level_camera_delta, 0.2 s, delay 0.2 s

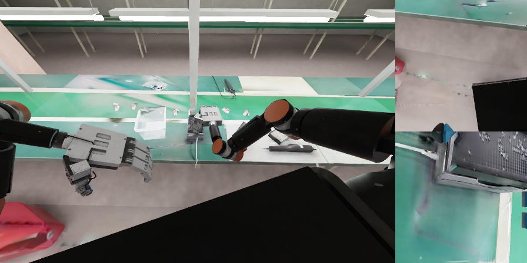R 20 614 563, -11 99 -1, -47 -6 -88, 114, tips -100 -37 149, -153 -187 136, -111 -186 140, -83 -203 137. L -284 427 161, -50 86 -9, 65 44 62, 135, tips -104 39 146, -151 197 132, -122 214 131, -90 226 131. Base. Head -17 49. Camera 696, 0 76 65, 100 0 0

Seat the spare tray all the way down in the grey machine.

R501500499500500501524t499503501i495494496m482474489r484475491 L500500500500500500501t500501500i500500500m500500500r500500500 B500500500 E501499
